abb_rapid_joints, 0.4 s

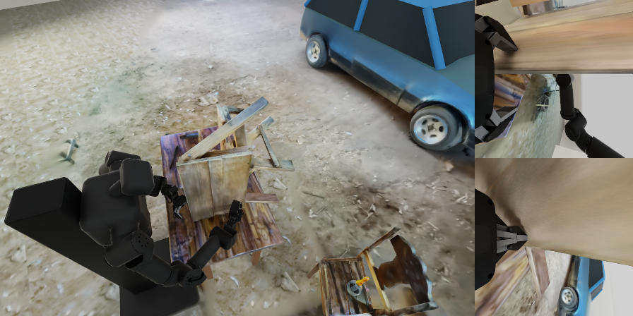R joints -24 -18 39 -78 -19 19 24, 547 18 144, 53 74 -42, 81 -59 -1, 0. L joints 38 29 -14 -120 5 -6 -34, 245 45 182, 46 -87 -20, -88 -47 1, 107. Camera 288 -632 1431, 23 61 -76, 94 -35 0
T_ROB_R: MoveAbsJ [-24.4,-18.1,39.2,-78.1,-18.9,19.5,23.6], vmax, fine, tool0;
T_ROB_R: g_MoveTo 0.0;
T_ROB_L: MoveAbsJ [38.0,28.6,-14.2,-120.2,5.2,-6.4,-34.3], vmax, fine, tool0;
T_ROB_L: g_MoveTo 106.6;

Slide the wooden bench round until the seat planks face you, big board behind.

T_ROB_R: MoveAbsJ [-28.7,-17.8,41.1,-74.9,-19.9,18.1,27.2], vmax, fine, tool0;
T_ROB_L: MoveAbsJ [33.1,23.9,-20.8,-122.5,0.2,-0.1,-32.1], vmax, fine, tool0;
